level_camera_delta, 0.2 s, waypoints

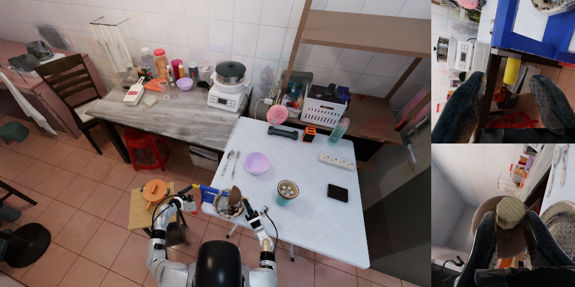R 126 918 410, -40 -23 89, 12 95 29, 25. L -136 917 460, 55 37 75, 3 89 -46, 46. Camera 1034, -1 76 65, 100 2 0

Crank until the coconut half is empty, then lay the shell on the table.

R486500502500499500475 L504523531515497518501
